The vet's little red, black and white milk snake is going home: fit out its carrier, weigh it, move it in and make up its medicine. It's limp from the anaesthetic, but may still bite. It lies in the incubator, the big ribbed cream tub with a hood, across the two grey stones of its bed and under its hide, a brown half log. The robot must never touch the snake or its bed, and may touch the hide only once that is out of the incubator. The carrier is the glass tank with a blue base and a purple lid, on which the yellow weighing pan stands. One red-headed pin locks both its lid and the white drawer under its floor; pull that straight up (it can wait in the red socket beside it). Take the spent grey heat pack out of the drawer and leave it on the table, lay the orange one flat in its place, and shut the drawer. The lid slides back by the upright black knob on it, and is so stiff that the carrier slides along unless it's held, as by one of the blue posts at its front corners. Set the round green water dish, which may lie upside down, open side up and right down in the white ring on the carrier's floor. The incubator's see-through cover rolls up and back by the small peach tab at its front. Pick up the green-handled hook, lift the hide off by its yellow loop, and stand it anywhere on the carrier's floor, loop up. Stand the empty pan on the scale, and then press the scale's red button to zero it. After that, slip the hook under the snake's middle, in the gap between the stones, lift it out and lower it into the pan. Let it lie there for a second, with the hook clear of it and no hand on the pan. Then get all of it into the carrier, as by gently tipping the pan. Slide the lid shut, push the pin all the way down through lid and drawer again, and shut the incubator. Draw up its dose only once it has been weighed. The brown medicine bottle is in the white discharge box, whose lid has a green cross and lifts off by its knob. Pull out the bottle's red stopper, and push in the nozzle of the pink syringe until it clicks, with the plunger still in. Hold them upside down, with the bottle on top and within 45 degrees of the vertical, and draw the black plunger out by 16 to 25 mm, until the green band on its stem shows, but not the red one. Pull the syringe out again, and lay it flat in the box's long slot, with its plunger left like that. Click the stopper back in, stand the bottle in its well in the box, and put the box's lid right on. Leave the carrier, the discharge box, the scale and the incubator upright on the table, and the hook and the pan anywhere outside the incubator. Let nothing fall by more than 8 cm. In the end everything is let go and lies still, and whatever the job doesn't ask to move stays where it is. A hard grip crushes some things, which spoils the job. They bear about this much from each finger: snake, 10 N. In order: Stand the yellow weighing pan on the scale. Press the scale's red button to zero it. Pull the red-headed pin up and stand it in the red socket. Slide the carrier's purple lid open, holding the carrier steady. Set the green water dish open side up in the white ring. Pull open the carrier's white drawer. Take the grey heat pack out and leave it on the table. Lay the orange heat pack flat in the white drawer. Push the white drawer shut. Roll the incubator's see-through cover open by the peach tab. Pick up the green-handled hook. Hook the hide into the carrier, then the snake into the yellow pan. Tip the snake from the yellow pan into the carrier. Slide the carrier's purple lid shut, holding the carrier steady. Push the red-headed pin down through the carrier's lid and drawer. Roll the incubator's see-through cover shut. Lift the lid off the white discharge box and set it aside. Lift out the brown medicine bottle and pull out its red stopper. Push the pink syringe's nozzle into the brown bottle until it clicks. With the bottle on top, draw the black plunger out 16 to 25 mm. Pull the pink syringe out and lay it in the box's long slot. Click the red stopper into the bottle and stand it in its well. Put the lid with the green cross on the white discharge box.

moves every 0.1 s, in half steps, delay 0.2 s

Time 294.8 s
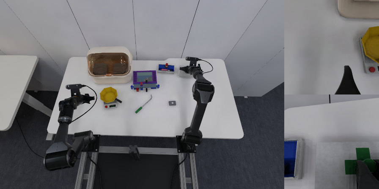C562 R585750442509577563599500486016 L401714361495581559600500509045

R361432477
R352452476499496502490
R371472477
R394482475
R434488480
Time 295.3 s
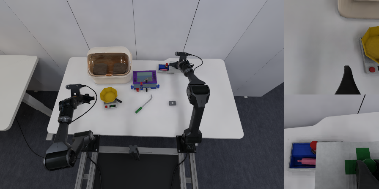C562 R557736440506576564599501489016 L401714361495581559600500509045

R461488483
R484486487
R495486489
R499486490
R500486493
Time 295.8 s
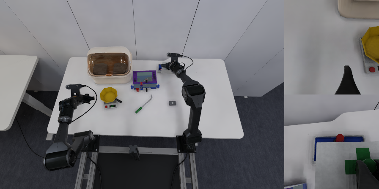C562 R548736438507576564599501489016 L401714361495581559600500509045

R500486493
R500484493
R499486494
R498492496
hold
